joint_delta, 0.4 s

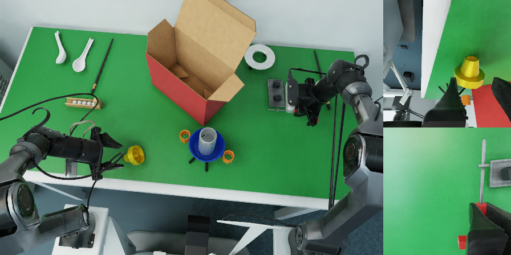R joints -5 110 -77 10 61 -99, 368 -303 73, 3 15 -99, 100 -2 3, 13. L joints 20 80 -26 -48 56 -50, 188 224 70, 13 -60 -79, 98 22 0, 53. Camera -30 1 861, 38 2 -93, 7 -100 0

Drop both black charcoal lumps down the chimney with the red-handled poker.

R462553356483564459487 L500500500500500500501
